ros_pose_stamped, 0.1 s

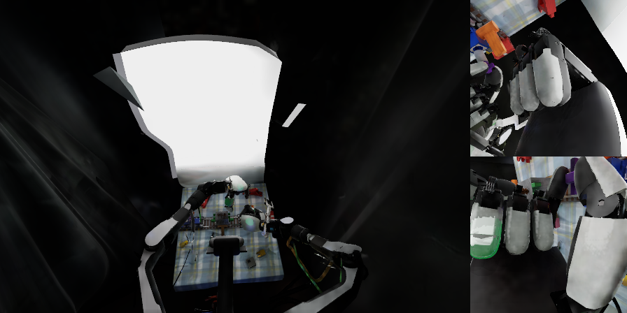R 496 -110 108, 46 -1 -89, 2 -100 2, 10, tips 53 95 62, 59 61 67, 27 85 -6, 44 78 -15, 57 75 -29. L 538 -47 129, -52 -38 -77, 68 -73 -9, 89, tips 32 -132 74, 37 -16 84, 19 -77 4, 34 -75 -9, 48 -74 -22. Camera -47 -45 1183, 64 0 -77, -3 -100 -3
right_pose: {position: {x: 0.4961, y: -0.1103, z: 0.1076}, orientation: {x: 0.971, y: 0.011, z: 0.237, w: 0.008}}
right_gripper: {position: 0.0104}
right_thumb: {thumb_x: 0.0535, thumb_y: 0.0954, thumb_z: 0.0623}
right_index: {index_x: 0.0594, index_y: 0.0611, index_z: 0.0671}
right_middle: {middle_x: 0.0273, middle_y: 0.0849, middle_z: -0.0060}
right_ring: {ring_x: 0.0441, ring_y: 0.0783, ring_z: -0.0151}
right_little: {little_x: 0.0573, little_y: 0.0754, little_z: -0.0291}
left_pose: {position: {x: 0.5383, y: -0.0466, z: 0.1285}, orientation: {x: 0.870, y: 0.356, z: -0.331, w: 0.083}}
left_gripper: {position: 0.0893}
left_thumb: {thumb_x: 0.0317, thumb_y: -0.1318, thumb_z: 0.0742}
left_index: {index_x: 0.0372, index_y: -0.0160, index_z: 0.0841}
left_middle: {middle_x: 0.0193, middle_y: -0.0766, middle_z: 0.0038}
left_ring: {ring_x: 0.0343, ring_y: -0.0754, ring_z: -0.0086}
left_little: {little_x: 0.0481, little_y: -0.0743, little_z: -0.0223}

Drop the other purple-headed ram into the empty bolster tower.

right_pose: {position: {x: 0.4962, y: -0.1110, z: 0.1034}, orientation: {x: 0.973, y: 0.014, z: 0.232, w: 0.008}}
right_gripper: {position: 0.0000}
right_thumb: {thumb_x: 0.0535, thumb_y: 0.0955, thumb_z: 0.0623}
left_gripper: {position: 0.0950}
left_thumb: {thumb_x: 0.0318, thumb_y: -0.1313, thumb_z: 0.0742}
left_index: {index_x: 0.0373, index_y: -0.0164, index_z: 0.0841}
